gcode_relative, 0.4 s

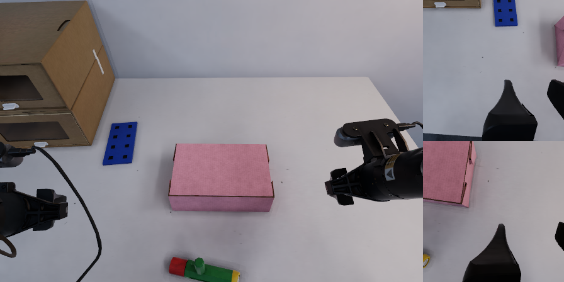R 242 -210 183, 43 3 -90, 12 -99 3, 59. L 199 302 210, 57 2 -82, 3 -100 -1, 45. Camera 10 31 575, 65 1 -76, -1 -100 -1

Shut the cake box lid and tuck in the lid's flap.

T1 G91 G1 X-19.2 Y-38.9 Z9.1 A0.0 B-3.5 C-3.4 S60.3
T2 G91 G1 X0.0 Y0.0 Z0.0 A0.0 B0.0 C0.0 S46.4
